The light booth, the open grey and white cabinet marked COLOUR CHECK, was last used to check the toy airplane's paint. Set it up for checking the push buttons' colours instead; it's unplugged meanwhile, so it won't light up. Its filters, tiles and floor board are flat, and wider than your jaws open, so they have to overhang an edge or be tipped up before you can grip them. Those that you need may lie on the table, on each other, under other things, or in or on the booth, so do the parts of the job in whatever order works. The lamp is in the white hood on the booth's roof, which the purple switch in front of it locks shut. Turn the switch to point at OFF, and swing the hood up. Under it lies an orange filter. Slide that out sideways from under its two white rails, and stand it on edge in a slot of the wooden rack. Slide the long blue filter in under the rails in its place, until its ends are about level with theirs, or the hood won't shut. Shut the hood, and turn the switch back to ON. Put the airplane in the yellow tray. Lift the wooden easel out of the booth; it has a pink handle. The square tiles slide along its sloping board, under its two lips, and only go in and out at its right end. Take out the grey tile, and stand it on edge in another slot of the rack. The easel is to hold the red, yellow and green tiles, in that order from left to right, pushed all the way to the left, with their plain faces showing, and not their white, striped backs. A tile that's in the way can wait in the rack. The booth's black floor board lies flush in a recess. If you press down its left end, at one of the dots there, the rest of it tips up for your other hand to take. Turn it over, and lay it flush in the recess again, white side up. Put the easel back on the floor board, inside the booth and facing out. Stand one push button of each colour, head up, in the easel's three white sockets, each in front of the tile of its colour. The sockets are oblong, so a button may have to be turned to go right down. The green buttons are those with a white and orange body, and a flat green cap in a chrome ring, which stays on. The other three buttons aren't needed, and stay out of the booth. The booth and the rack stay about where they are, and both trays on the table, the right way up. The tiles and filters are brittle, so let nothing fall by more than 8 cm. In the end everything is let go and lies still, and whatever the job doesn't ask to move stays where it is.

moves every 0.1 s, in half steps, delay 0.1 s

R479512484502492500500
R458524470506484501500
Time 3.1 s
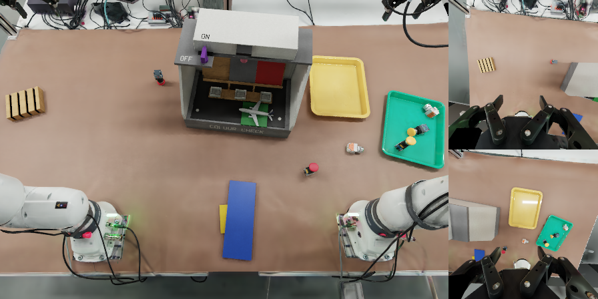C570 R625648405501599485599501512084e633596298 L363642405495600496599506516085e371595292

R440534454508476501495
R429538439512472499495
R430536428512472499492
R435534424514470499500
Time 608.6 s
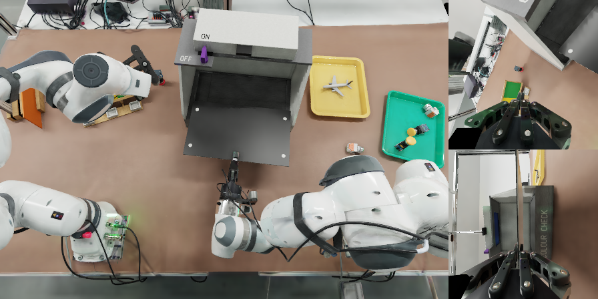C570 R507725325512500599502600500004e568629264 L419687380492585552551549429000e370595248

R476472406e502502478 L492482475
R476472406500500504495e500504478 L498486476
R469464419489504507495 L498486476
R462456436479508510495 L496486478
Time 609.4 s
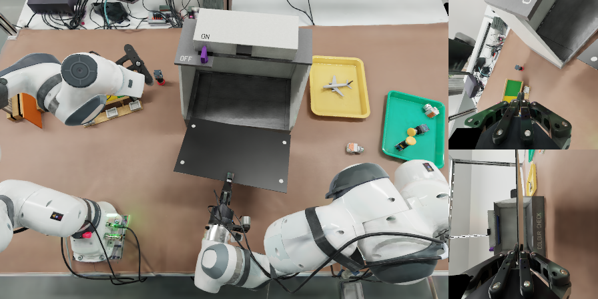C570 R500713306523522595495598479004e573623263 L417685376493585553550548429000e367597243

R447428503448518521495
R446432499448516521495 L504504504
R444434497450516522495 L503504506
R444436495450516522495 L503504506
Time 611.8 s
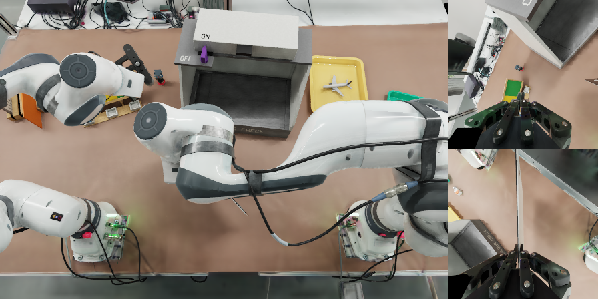C570 R479688306514599509429516432004e588609286 L418685377493585552550548428000e367597243

R492490499501508508495
R492490503501508508495
R496490504501508508495
R500492504501504506495
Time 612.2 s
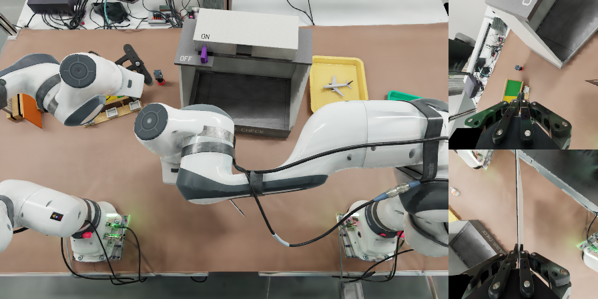C570 R478687306511599509426514434004e589608286 L418685377493585552550548428000e367597243

R502496502
hold
hold
hold
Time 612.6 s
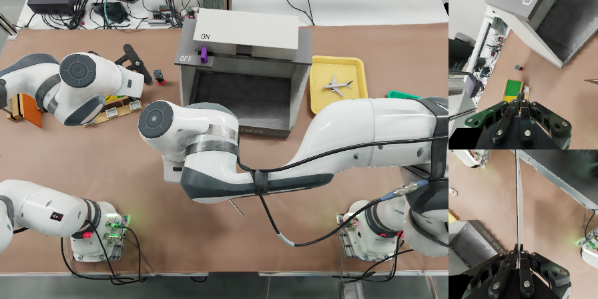C570 R479687306510599509426514435004e590607286 L418685377493585552551548428000e367597243

R496502502
R496500502
R496500502
R496500502
R496500502
R496500502
R496500502502514500495
R496500502502528502495
R496500502506552505495
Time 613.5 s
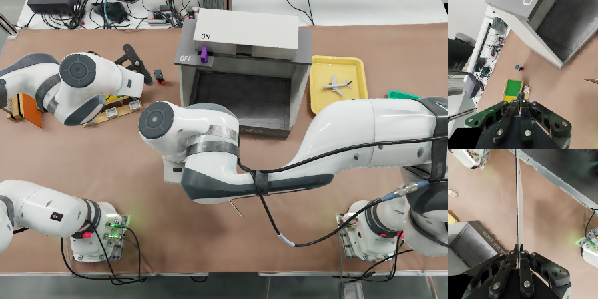C570 R479687306510599509420514441004e590607286 L418685377493585552551548428000e367597243

R496500502508568505495
R496500502509592507495
R496500500511608509495
R496500498511620511495
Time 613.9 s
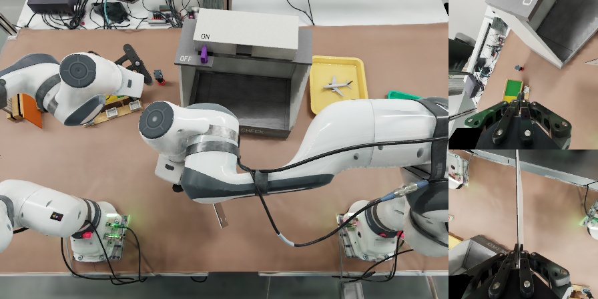C570 R479687306511599509403513478004e590607285 L418685377493585552551548428000e367597243

R494498497513624513495
R496498498513626513495
R498498498513628511495
R500498496513628511495
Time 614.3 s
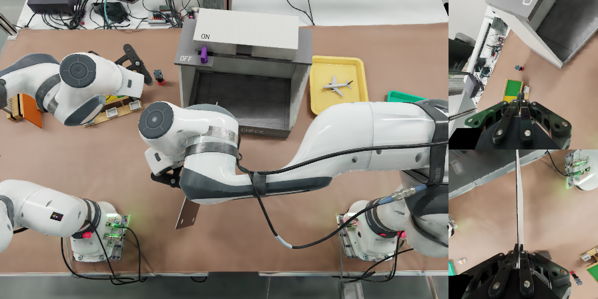C570 R478688306511599509414504551004e590607284 L418685377493585552551548428000e367597243

R500496498513626511495
R500496498511618511495
R500496498511610511495
R500496498509598511495
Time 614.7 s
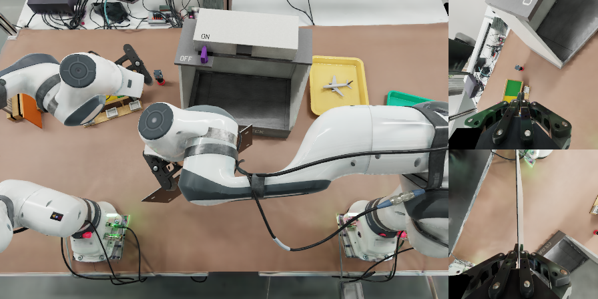C570 R478688306511599509460496592004e589607283 L418685377493585552550548428000e367597243

R500496496509588509495
R500496496507574507495
R502496496507562507495
R502496496506548505495
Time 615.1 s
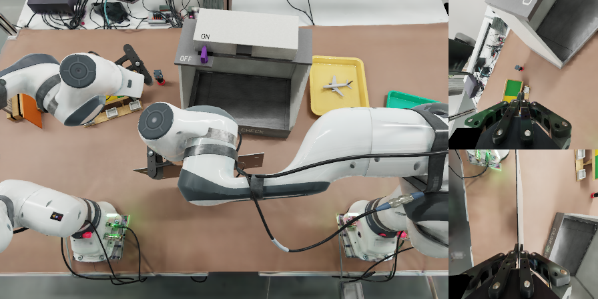C570 R478688306510599509498491600004e589607282 L418685377493585552550548428000e367597243

R502496496504536504495
R506500497516522503495
R512504499528510502495
R520510502542502502495
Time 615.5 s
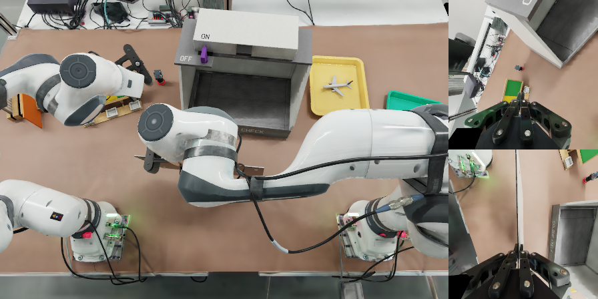C570 R477688306510598515511484598004e590607280 L418685377493585552550548428000e367597243

R528512502552498501495
R534512503556496499495
R537510507558496499495
R537510511560496501495
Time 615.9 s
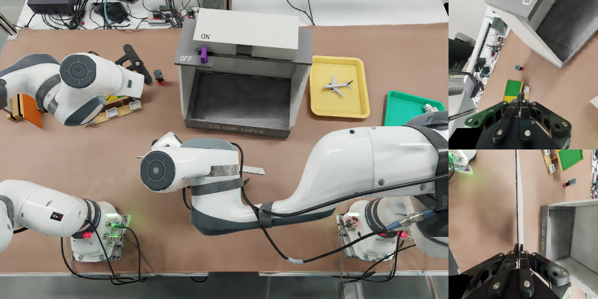C570 R480691306510591541510458590004e591605275 L418685377493585552550548428000e367597243

R537510515560496501495
R537516515558496501495e512492479
R537522513558494499495e504498480
R541528514558496497495
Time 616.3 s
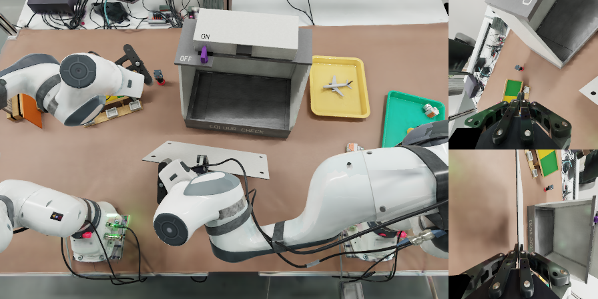C570 R485696306509575565509434575004e591605271 L418685377493585552550548428000e367597243

R545534512561496495495
R543544510561498493495
R540554506563498494495
R538560505563498492495
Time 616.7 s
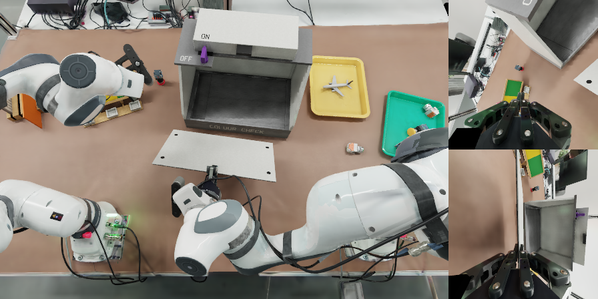C570 R492704307510555583507417555004e588608267 L418685377493585552550548428000e367597243

R536562505565498492495
R534560507565498492495
R532558507565498492495
R530554507567498494495
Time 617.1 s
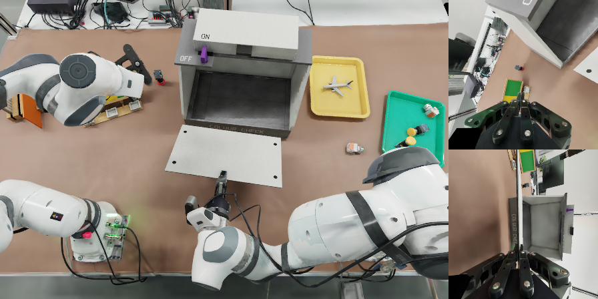C570 R499715306512533593503406533004e580615262 L418685377493585552551548428000e367597243

R528550506565498494495
R511526507551496496495
R499518514540496498495
R490508523530496499495
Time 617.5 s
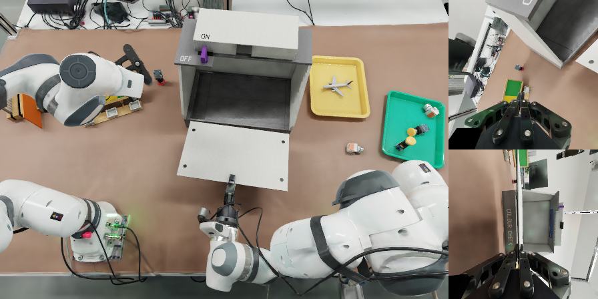C570 R505726307512511599500401511004e571626256 L418685377493585553550548428000e367597243

R489502529526498500495
R490500527524498500495
R488498523520498500495
R488496519518498500495
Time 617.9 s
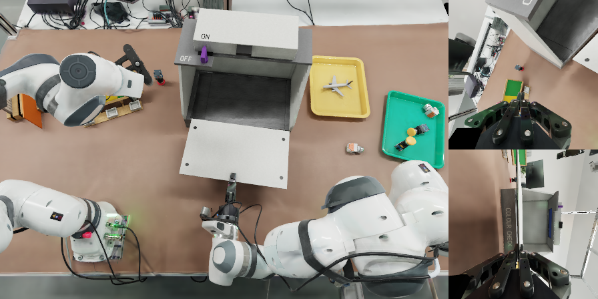C570 R506730310513507599500400507004e569630255 L418685377493585553550548428000e367597243

R486494519516496499495
R486492519516496501495
R486492519514496501495
R486494521512496501495
